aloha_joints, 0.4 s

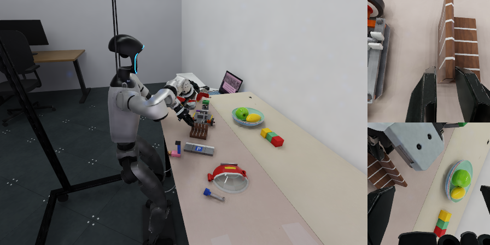R joints -91 -81 61 -28 20 18 51, 302 -63 211, 49 48 -73, 63 39 68, 81. L joints -47 16 -28 -10 -86 66 61, 310 -36 54, 59 -39 -71, -46 -88 10, 18. Camera 69 -845 587, 20 83 -53, 97 -23 0
[-0.821, 0.271, -0.485, -0.177, -1.505, 1.152, 1.068, 0.22, -1.595, -1.420, 1.058, -0.487, 0.341, 0.312, 0.892, 0.99]

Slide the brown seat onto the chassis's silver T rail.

[-0.839, 0.265, -0.518, -0.127, -1.422, 1.118, 0.986, 0.00, -1.595, -1.420, 1.058, -0.487, 0.341, 0.312, 0.892, 0.99]
